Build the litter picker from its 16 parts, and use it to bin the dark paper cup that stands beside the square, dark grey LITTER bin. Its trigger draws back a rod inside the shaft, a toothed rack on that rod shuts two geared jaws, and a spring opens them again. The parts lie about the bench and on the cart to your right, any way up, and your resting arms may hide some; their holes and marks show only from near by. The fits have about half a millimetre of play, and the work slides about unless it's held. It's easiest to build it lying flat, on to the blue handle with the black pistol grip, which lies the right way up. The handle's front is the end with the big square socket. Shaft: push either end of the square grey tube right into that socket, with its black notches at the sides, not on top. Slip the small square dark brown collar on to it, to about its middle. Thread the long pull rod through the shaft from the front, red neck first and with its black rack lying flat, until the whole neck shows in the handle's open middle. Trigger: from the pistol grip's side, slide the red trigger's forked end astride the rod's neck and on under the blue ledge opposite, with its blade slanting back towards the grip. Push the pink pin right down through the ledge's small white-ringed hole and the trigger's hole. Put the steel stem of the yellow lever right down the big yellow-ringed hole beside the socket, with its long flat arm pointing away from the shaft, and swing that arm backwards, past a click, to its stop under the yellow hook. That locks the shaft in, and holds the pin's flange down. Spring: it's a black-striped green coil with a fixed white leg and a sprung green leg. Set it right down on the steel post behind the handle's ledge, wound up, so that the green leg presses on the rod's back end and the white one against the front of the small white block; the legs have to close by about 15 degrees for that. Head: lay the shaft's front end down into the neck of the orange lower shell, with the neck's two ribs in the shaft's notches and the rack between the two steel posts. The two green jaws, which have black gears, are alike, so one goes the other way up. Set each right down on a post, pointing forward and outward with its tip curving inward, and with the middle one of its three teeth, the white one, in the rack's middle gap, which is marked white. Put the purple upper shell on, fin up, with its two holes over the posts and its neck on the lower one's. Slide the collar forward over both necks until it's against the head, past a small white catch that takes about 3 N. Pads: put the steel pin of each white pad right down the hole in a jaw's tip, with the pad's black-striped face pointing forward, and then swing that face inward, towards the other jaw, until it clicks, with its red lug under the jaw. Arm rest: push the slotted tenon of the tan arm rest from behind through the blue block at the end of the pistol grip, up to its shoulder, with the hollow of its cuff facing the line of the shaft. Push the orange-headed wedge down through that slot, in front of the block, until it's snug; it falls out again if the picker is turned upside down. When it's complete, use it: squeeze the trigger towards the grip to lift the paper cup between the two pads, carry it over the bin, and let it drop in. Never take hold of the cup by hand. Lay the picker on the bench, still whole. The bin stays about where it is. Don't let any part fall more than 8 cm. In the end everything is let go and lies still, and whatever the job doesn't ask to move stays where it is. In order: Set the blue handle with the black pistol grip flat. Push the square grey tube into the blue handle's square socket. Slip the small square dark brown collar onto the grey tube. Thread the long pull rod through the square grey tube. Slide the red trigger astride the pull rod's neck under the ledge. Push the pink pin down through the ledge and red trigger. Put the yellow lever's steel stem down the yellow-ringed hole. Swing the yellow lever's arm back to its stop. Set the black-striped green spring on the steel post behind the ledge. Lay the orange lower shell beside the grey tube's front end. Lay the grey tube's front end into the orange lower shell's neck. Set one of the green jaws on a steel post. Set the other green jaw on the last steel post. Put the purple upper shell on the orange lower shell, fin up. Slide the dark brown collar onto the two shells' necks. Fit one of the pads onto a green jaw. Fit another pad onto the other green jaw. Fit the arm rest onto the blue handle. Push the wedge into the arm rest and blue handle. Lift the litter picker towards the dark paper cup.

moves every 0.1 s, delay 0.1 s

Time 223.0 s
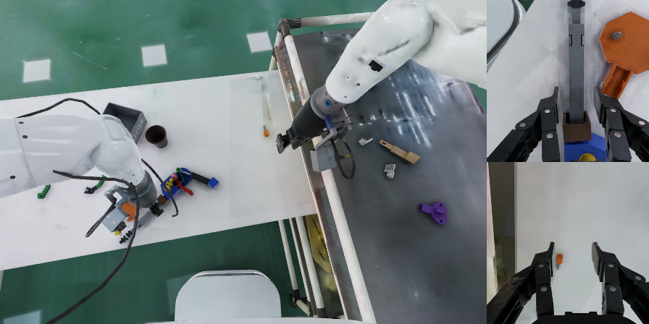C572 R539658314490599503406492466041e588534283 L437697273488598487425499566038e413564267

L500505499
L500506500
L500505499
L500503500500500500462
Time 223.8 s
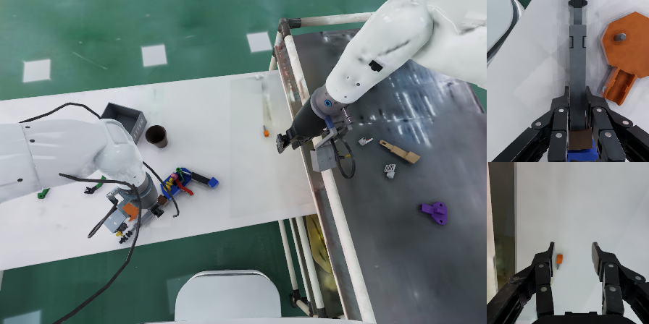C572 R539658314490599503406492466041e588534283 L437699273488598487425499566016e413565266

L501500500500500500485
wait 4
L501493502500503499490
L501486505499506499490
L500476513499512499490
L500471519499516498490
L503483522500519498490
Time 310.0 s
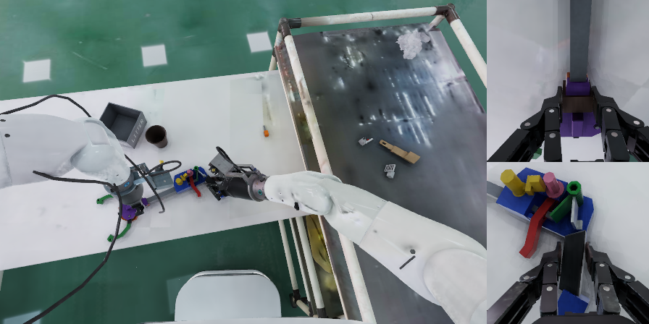C572 R480697298442578523558520579027e577590242 L427698278485599492544500410031e408559267

L497500499
L497500499
L497500499
L497500499
L497500499
L497500499
L497500499500500500514
L497500499500500500512
L497500499500500500511
L500499499
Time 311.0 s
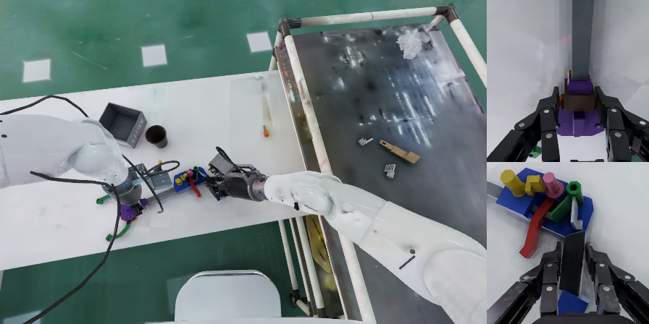C572 R480697297442578523558520579027e577590242 L426698278485599492544500410040e408559267

hold
hold
hold
hold
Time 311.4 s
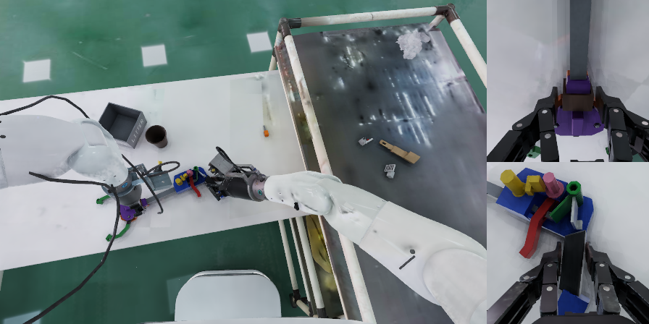C572 R480697297442578523558520579027e577590242 L426698278485599492544500410042e408559267

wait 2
L501496501
L502491501499499500500
R501500500500500500514 L503483502498499500500
R501500500500500500512 L505477502497499500500
R501500500500500500509 L506480502
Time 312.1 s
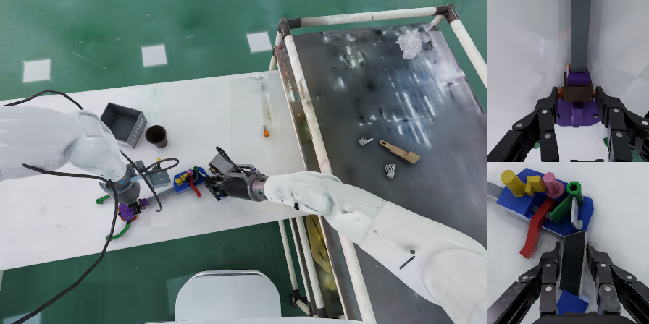C572 R480697297442578523558520579032e577590242 L426693278484598490545498410042e407556268

L505486501498500500500
R500499500 L503493499
L503497501
R505494498e510495502 L503500500
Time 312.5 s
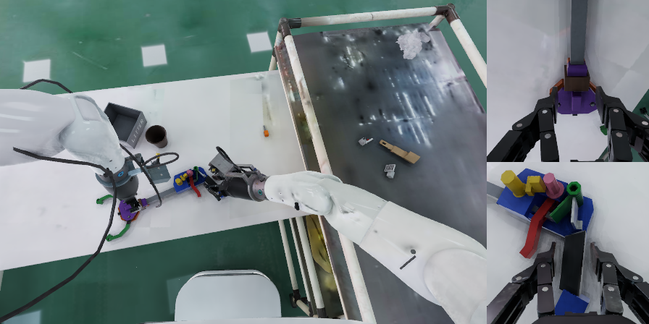C572 R480697297442578523558520579037e578589242 L426688278484598488545497411042e408553271

R510489496e517493500 L504500501
R521480498500498500500 L504500501
R530474498498498500500 L503500500
R542471503496497500500
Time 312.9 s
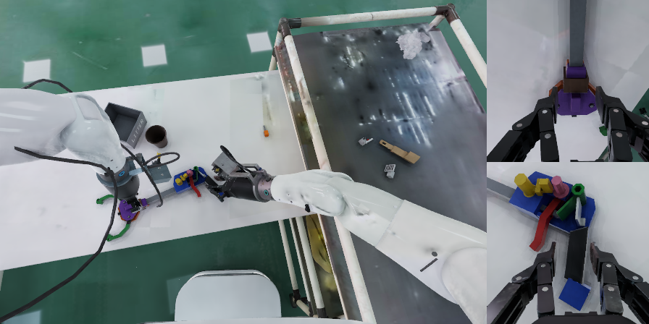C572 R484690295440577521556522580037e585586243 L427688279484598488545496411042e408553271

R549469507494497499500
R555467514492498497500
R554465516492498495500
R554464518492500493500
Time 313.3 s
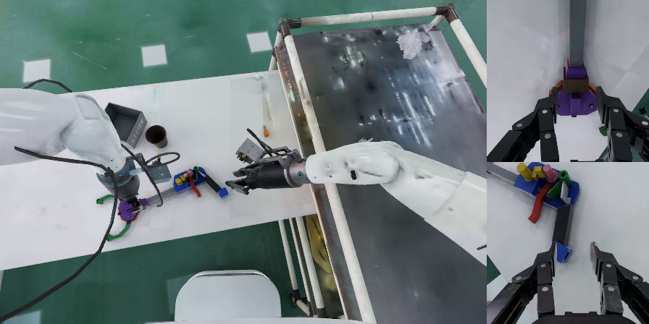C572 R501678296441580510552529580037e598573250 L427688279484598488545496411042e408553271

R553463517493501492500
R552463516495502492512e514470515
R552463516496502492512e512471512
R551464514497503492509
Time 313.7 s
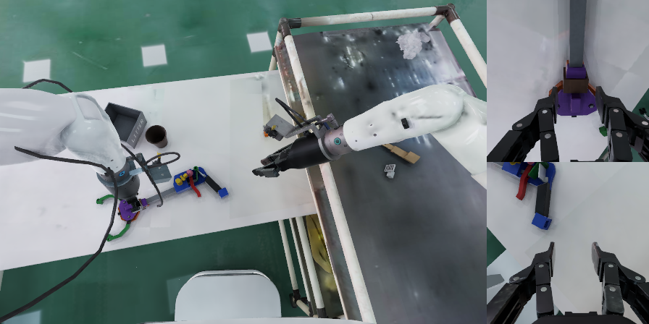C572 R521664302450586503556531577044e604561258 L427688279484598488545496411042e408553271

R551463515497504492500
R551463515499505492500
R551464515500506493500
R554472514502506493500
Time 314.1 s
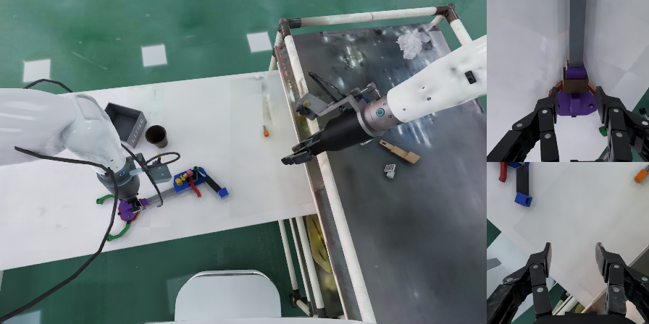C572 R540650306459591502563527572049e609550261 L427688279484598488545496411042e408553271

R557480515503507493500
R561493515504509493500
R564501515506509494500
R566510514507510493500
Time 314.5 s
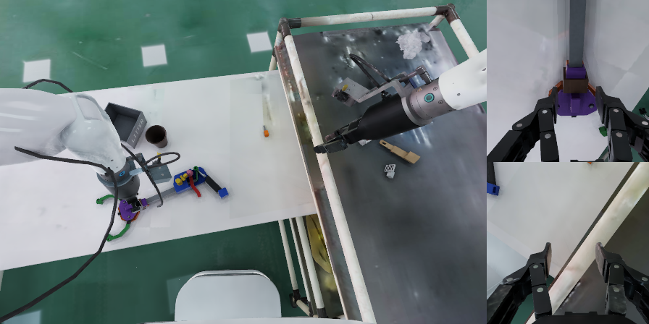C572 R562644313468594510572518567049e615543256 L427688279484598488545496411042e408553271

R566515513507511493500
R564520512507510494500
R565523512507510494500
R563525510505509496500
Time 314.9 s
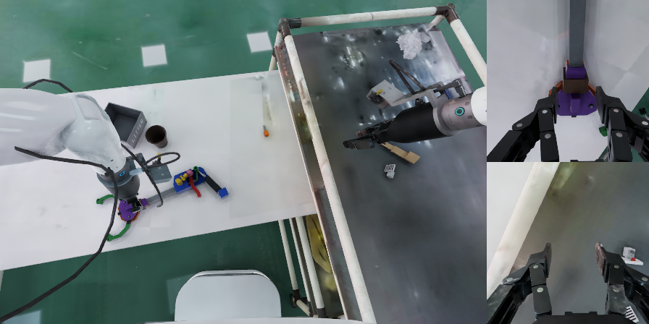C572 R586650319478595523581505558049e621542246 L427688279484598488545496411042e408553271

R558525509503507498500
R541519507501506500500
R523512505500504501500
R506505505
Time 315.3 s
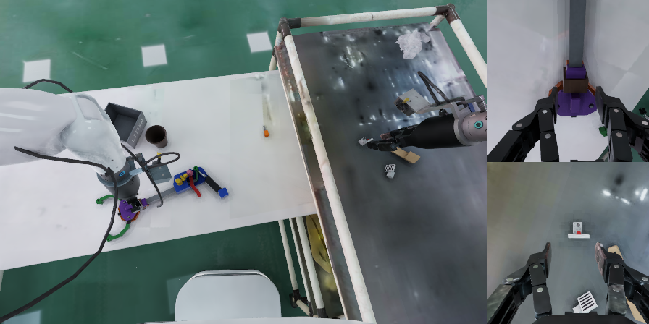C572 R607659323483594529586500551049e621544243 L427688279484598488545496411042e408553271

R500502502
R496500501
R498500501
hold
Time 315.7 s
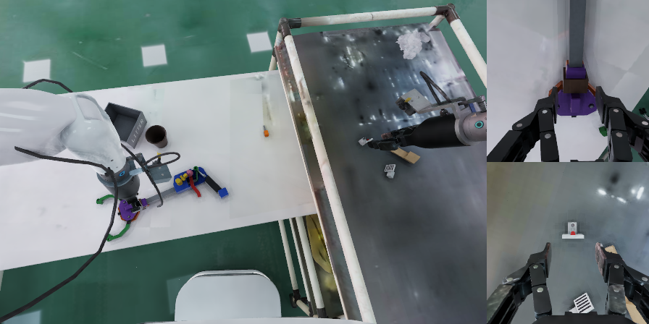C572 R608660323483594529586500550049e621545244 L427688279484598488545496411042e408553271

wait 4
R499505502501499500500
R498511504
R497514505
R496513505
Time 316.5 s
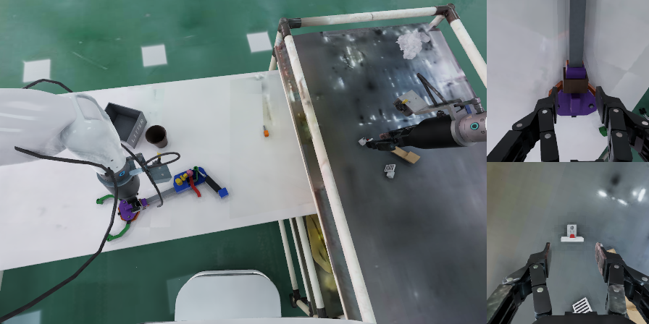C572 R608662324483594529586500551049e620546244 L427688279484598488545496411042e408553271

R496510504
R496508503
R497506503
R498506503
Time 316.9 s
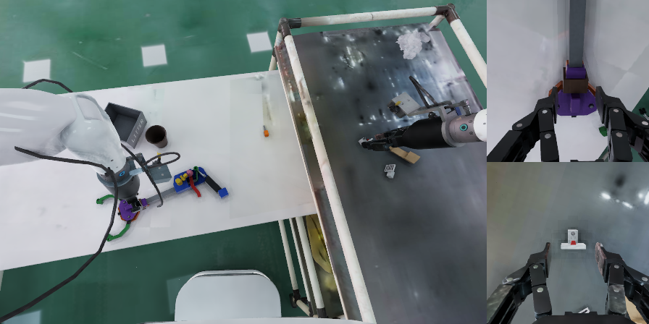C572 R607666326483594529586500551049e618549246 L427688279484598488545496411042e408553271

R498506502
R498507503
R498505502
R498502502500499500460
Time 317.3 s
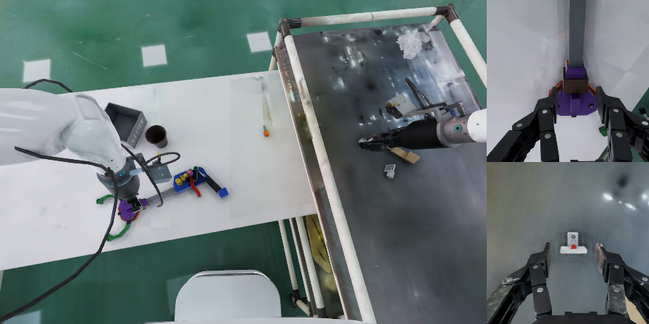C572 R607669326483594529586500551049e617550248 L427688279484598488545496411042e408553271

R499500501500499500460
R499500501500500500461
R499499501500500501474
R499499501500500500474
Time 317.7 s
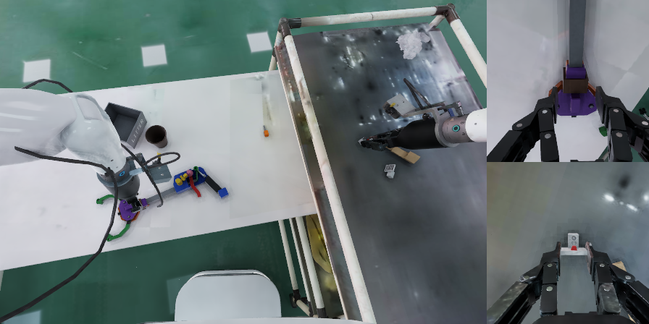C572 R607669326482594529585500552027e617550248 L427688279484598488545496411042e408553271

R500500501500500500474
hold
hold
hold
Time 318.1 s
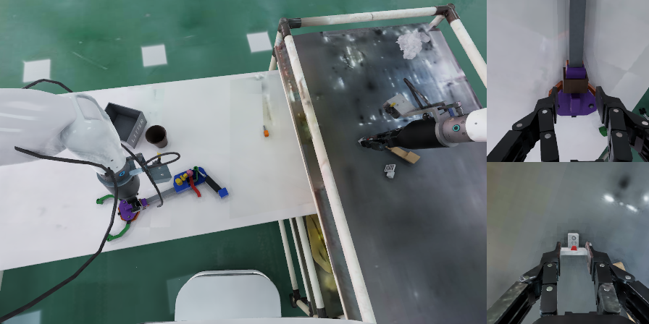C572 R607669327482594529585500552027e616550248 L427688279484598488545496411042e408553271

hold
R493494498499501503490 L504496501497496499500
R487488497498502505490 L508492503494493498500
R474475495497505510490 L518481509488484494500
R464465493496507514490 L527473510483476491500
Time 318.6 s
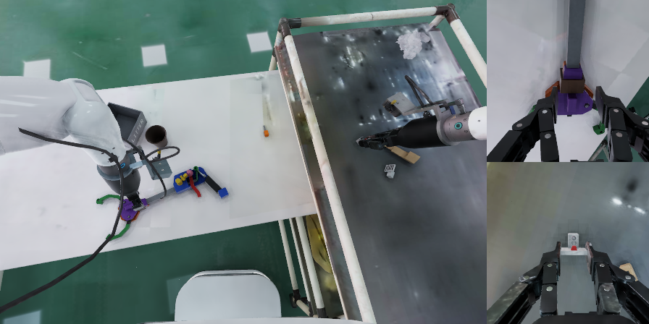C572 R602666325478594527587506550027e617549249 L429686279488597480550489414042e411553273

R458458492495508516490 L537464516486467487500
R456457491494508517490 L546459514488463485500
R453458491493508518490 L543459517492461484500
R451460490492509519490 L542461515495462484500
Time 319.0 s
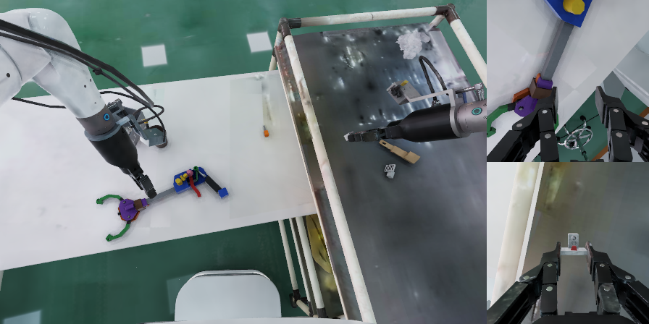C572 R584650322459588523587530538027e619545248 L443672284518591464577464447042e419550279

R446468490491510520490 L533464515495463485500
R442476488490510521490 L528466514494465484500
R438485485488510522490 L528468513492465482500
R436489484486511523490 L527467514491465481500
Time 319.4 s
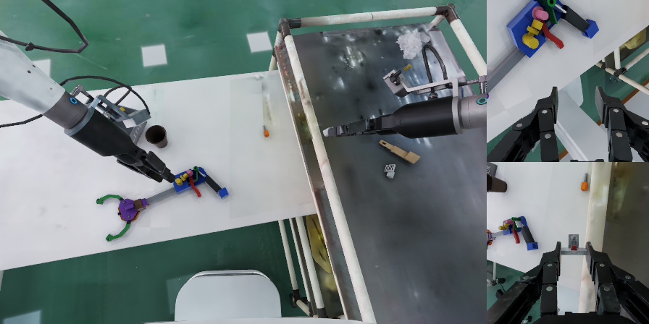C572 R562637318438576520579559520027e618546248 L458657290555580475581442494042e408550272

R435491484485511524490 L527467514490467479500
R435491484485510524490 L527467515491469477500
R434492483484510523490 L528467515491470475500
R433491483484510523490 L527467514493472474500
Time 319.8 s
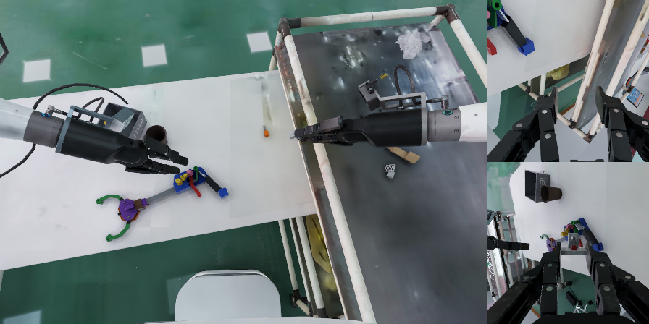C572 R537632313419556517556582494027e614555247 L471644296583556498553423535042e399558259

R434491484484510523490 L528467515496474473500
R435492484483510523490 L527467515499475473500
R437492484483510522490 L520475513501481480500
R439492484484509521490 L515483508501487487500e501515471
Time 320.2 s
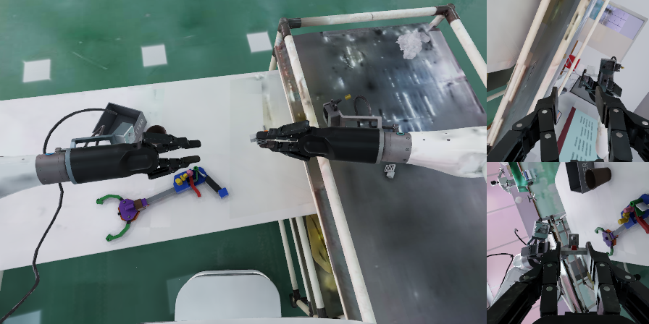C572 R512628307408533520526591468027e609567242 L482631301593523527507413549042e396571240

R456495488488506515490 L506491507501493494500e499504487
R470497491492504511490
R486498498496503505490 L497502503
R494501498 L497502501
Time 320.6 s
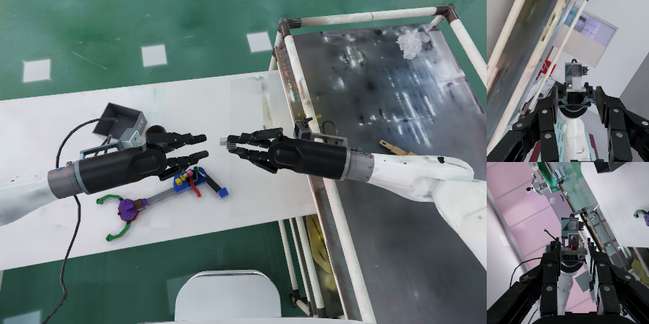C572 R497625303405518524505588453027e603576237 L486627303593514535494413549042e397574233

L497502501
R502502500 L498501501
hold
hold
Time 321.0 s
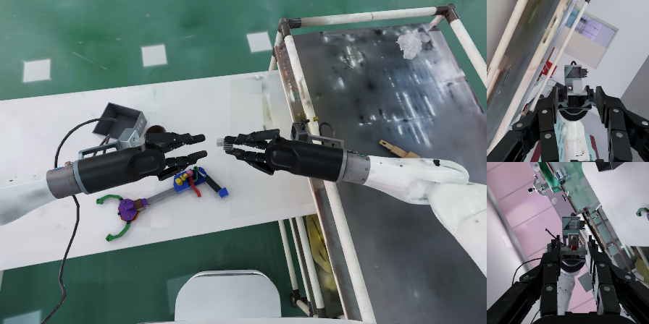C572 R496626303405518524505588452027e602577236 L485627303592515536495413549042e396574233

hold
hold
L504499501500501500488
L507499502500501500488
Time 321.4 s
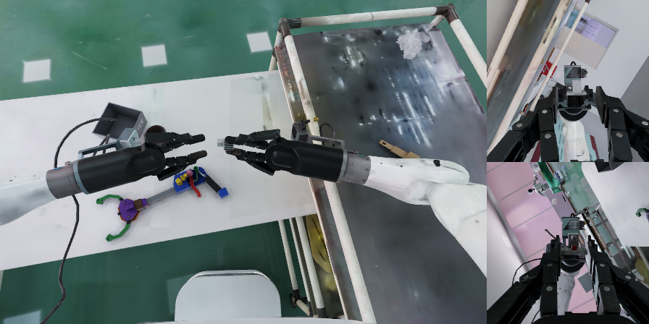C572 R496626303405518524505588452027e602577236 L485627303592515536495413549041e397574234

L511501504500501500484
L512503504500501500490
L509502503500500500494
L506503502
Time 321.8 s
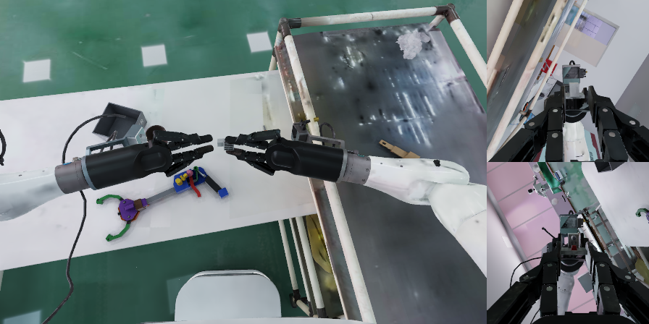C572 R496626303405518524505588452027e603577236 L489627305593514535495412548025e398575235

L506502502
L505502504
L505501503
L506502503
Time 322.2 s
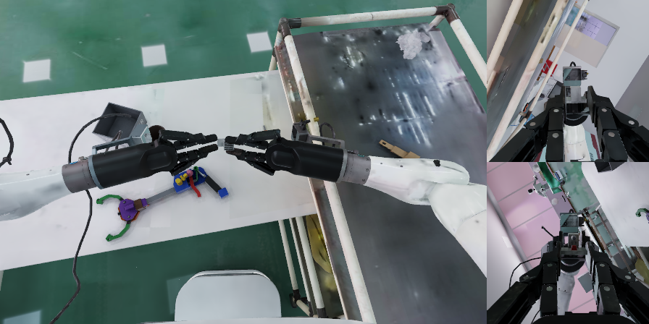C572 R496626303405518524505588452027e603577236 L491627305593514535495413548024e398575235

L507502503
L505502501499500500476
L502501500500500500476
L500501500500500500485
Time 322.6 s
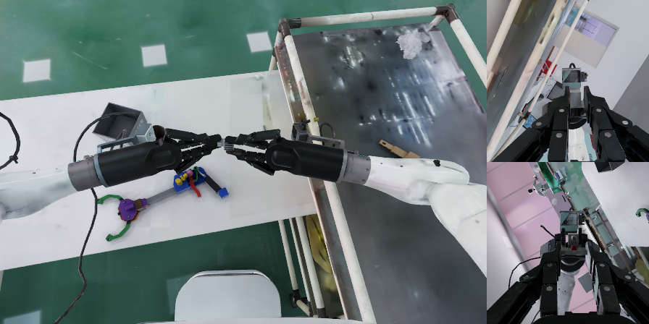C572 R496626303405518524504588452027e603577236 L493628306593514535495413548013e399575235

L500500500500500500489
L500500500500500500489
L500500500500500500489
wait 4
R500500500501500500514
R500500500501500500508
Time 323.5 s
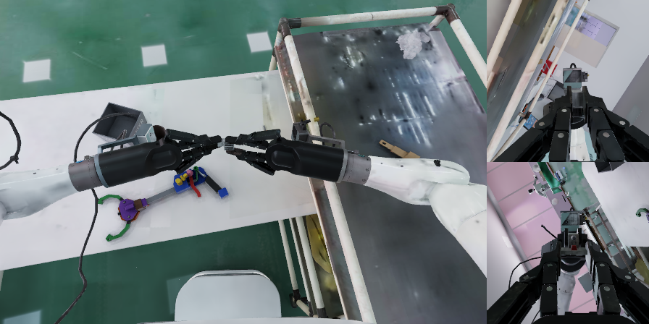C572 R496626303405518524505588452027e603577236 L493628306593514535495413548011e399576235

R500500500500500500506
hold
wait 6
R505499499
R510498498
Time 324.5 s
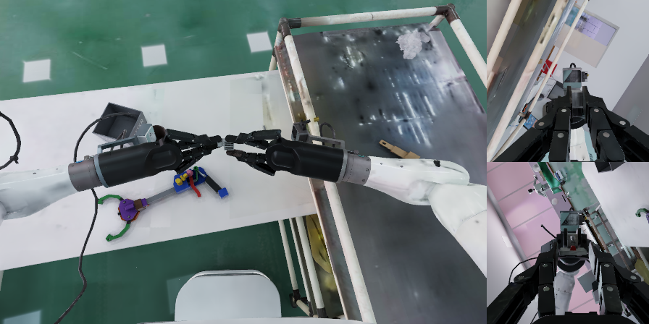C572 R496626303405518524505588452035e603577236 L493628306593514535495413548012e399576235

R520497496
R527496494
R524497494 L494504497502501503490
R518499496 L488509493505502505490
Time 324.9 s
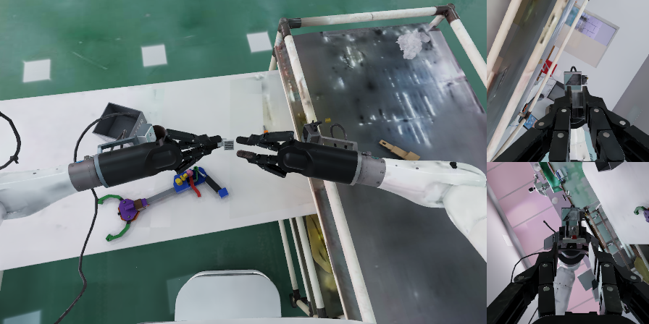C572 R503624301405518524504588453035e605575235 L493628306593514535496412548012e398575235

R509500498 L474518484510504511490
R504501499 L464524478514505516490
R501499500 L456529473516506520490
L453532472517507522490
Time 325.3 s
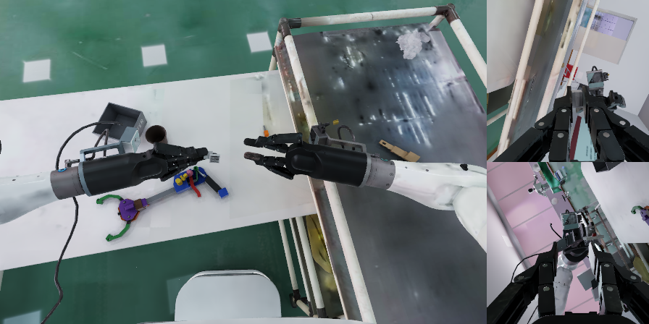C572 R506624300405518524505588452035e606574235 L485634301592523533510407536012e395573232

L452532471518509523490
L452531472518510524490
L452531471517513523490
L452532471517514523490
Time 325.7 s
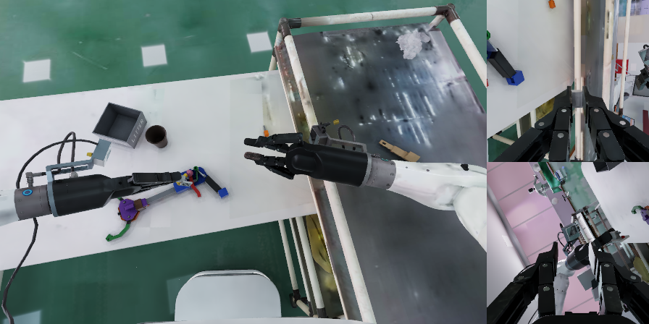C572 R506624300405518524505588453035e606574234 L465648288584546530547412503011e384562222

L452532472517516522490
L453531470517518521490
L452531472516518520490
L452532470515519521490
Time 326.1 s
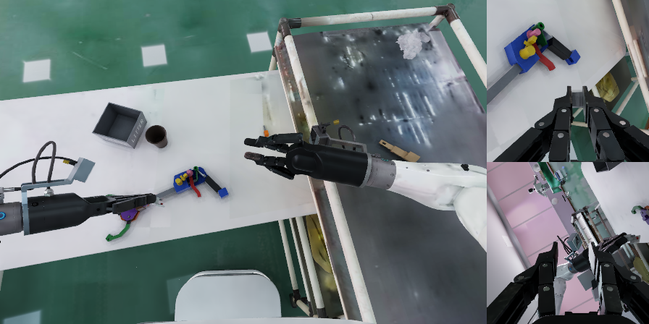C572 R507624300405518524505588453035e606574234 L446661276573563525568434468011e379555217

L453531471514520522490
L453530472514520523490
L452530472513521523490
L451530470512522524490
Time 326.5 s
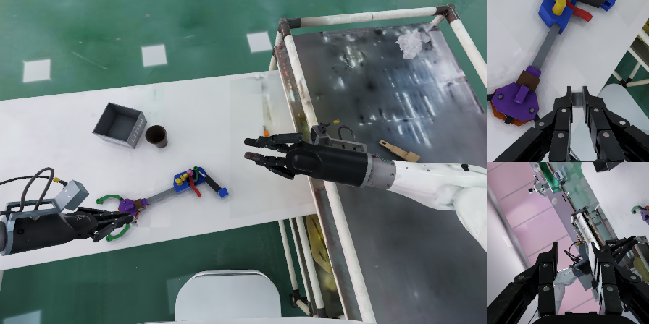C572 R507624300405518524505588453035e606574234 L428674264557579521570466437011e376549212

L454528473511521523490
L458527474509520522490
L469519482506515516490
L480512487503510510490
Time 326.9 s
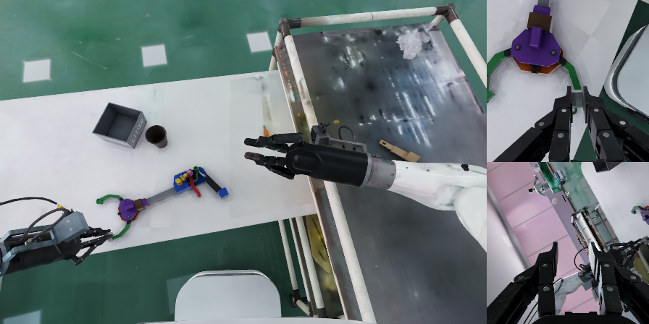C572 R507624300405518524505588453035e606574234 L411685254536591520554496416011e374542207

L491505494501505505490
L497501497
hold
hold
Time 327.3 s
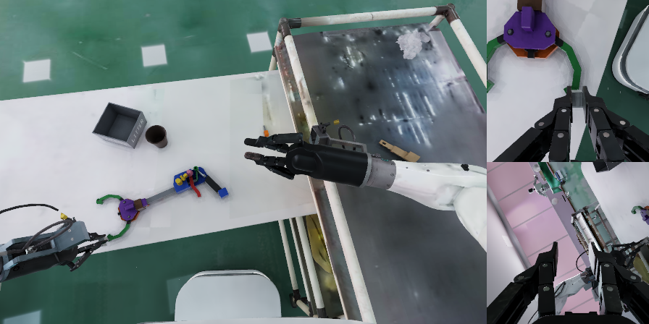C572 R507624300405518524505588453035e606574234 L408688251531593519549501413012e374541206

hold
hold
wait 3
L499502499
L497504497
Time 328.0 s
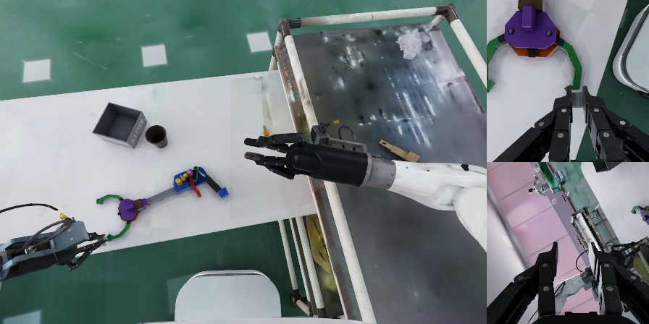C572 R507624300405518524505588453035e606574234 L407688251531593519548501412012e374541206

L498504498501499500490
L500505499
L500506500
L501506500
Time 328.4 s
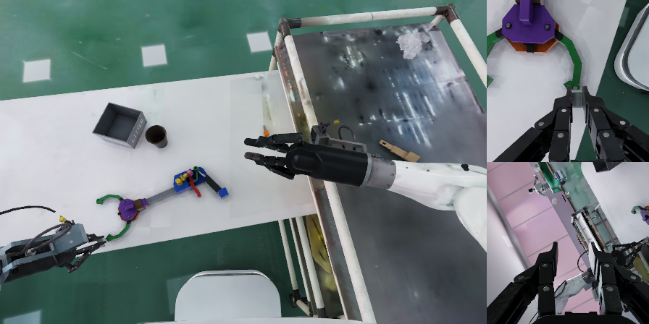C572 R507624300405518524505588453035e606574234 L406689250531593519548503412012e375543205

L503505501
L503503502
L503503501
L503503500
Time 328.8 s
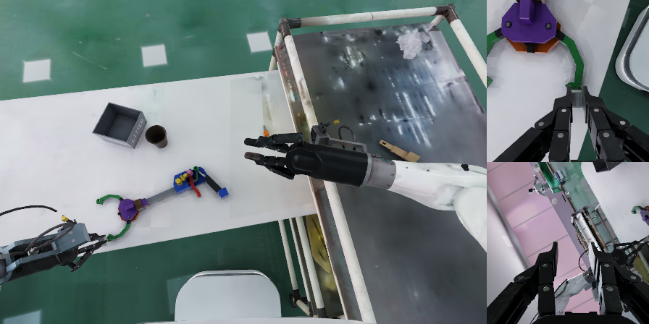C572 R507624300405518524505588453035e606574234 L406691251531593520548503413012e375544205

L503503499
L502504499
L500505498
L500504499
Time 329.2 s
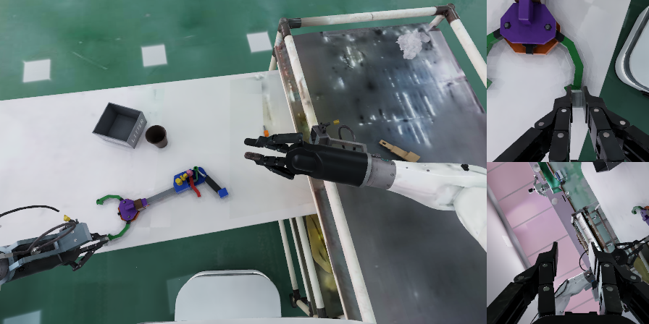C572 R507624300405518524505588453035e606574234 L407692251531593520548503413012e376545205

L501504499
L500504499
L501504499
L501504499
